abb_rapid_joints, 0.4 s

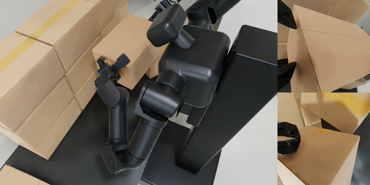R joints -65 -120 68 -126 62 -44 -6, 331 -383 416, 50 39 -77, -12 91 39, 0. L joints -13 39 -31 -149 -28 38 -62, 373 -10 405, 40 -72 -57, -77 7 -64, 84. Camera -87 583 1229, 25 -50 -83, -90 -43 -1
T_ROB_R: MoveAbsJ [-65.0,-119.8,68.5,-126.4,62.1,-44.3,-6.3], vmax, fine, tool0;
T_ROB_R: g_MoveTo 0.0;
T_ROB_L: MoveAbsJ [-12.5,39.3,-31.1,-148.8,-28.2,38.2,-61.9], vmax, fine, tool0;
T_ROB_L: g_MoveTo 84.2;

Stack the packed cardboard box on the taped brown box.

T_ROB_R: MoveAbsJ [-65.2,-120.1,70.2,-124.4,64.2,-44.6,-11.5], vmax, fine, tool0;
T_ROB_L: MoveAbsJ [-15.2,35.3,-33.9,-144.6,-26.3,34.1,-61.0], vmax, fine, tool0;
T_ROB_L: g_MoveTo 80.6;
